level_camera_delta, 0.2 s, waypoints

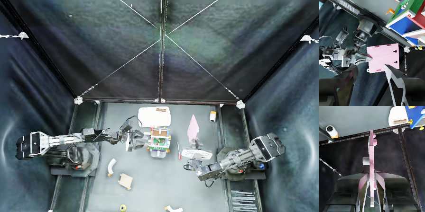R 208 991 296, 2 45 89, -98 -17 11, 6. L -47 983 274, 96 29 -3, -12 50 86, 43. Camera 1254, 2 90 44, 100 -2 0

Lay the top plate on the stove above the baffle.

R489497494500492493494 L503494501501498499501
